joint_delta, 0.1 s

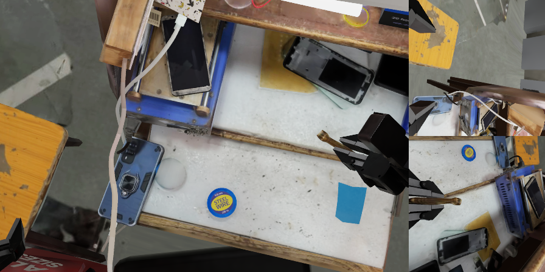R joints -21 -90 58 -134 -59 26 -3, 303 -242 138, 39 43 -81, 77 -64 4, 13. L joints 53 8 42 -158 21 49 -31, 252 333 229, 78 -20 -60, -24 -97 2, 107. Camera 196 13 995, 18 -2 -98, -10 -100 0

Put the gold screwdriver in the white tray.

R527502537512555458491487
